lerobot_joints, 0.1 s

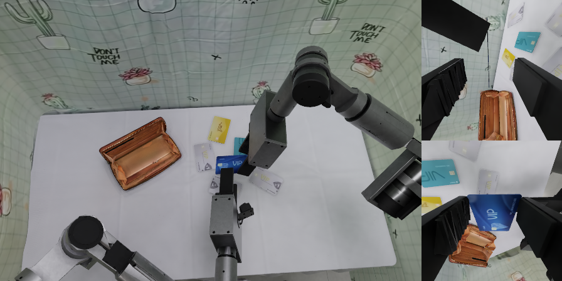R joints -24 83 -123 83 63 -103 -8, 415 -81 169, -23 29 -93, -95 16 28, 53. L joints 7 107 13 -84 -5 111 -42, 366 -38 161, 94 -12 -33, -35 -17 -92, 54. Camera 190 14 832, 39 -2 -92, -5 -100 0
{"right_j1.pos": -24.2, "right_j2.pos": 82.7, "right_j3.pos": -122.6, "right_j4.pos": 82.9, "right_j5.pos": 63.5, "right_j6.pos": -102.6, "right_j7.pos": -7.6, "right_grip.pos": 74, "left_j1.pos": 6.9, "left_j2.pos": 106.7, "left_j3.pos": 13.2, "left_j4.pos": -84.4, "left_j5.pos": -4.9, "left_j6.pos": 111.3, "left_j7.pos": -42.5, "left_grip.pos": 76}

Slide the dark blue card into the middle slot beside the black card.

{"right_j1.pos": -24.2, "right_j2.pos": 82.7, "right_j3.pos": -122.6, "right_j4.pos": 82.9, "right_j5.pos": 63.5, "right_j6.pos": -102.6, "right_j7.pos": -7.6, "right_grip.pos": 67, "left_j1.pos": 6.8, "left_j2.pos": 106.5, "left_j3.pos": 13.2, "left_j4.pos": -84.1, "left_j5.pos": -4.9, "left_j6.pos": 110.8, "left_j7.pos": -42.3, "left_grip.pos": 68}
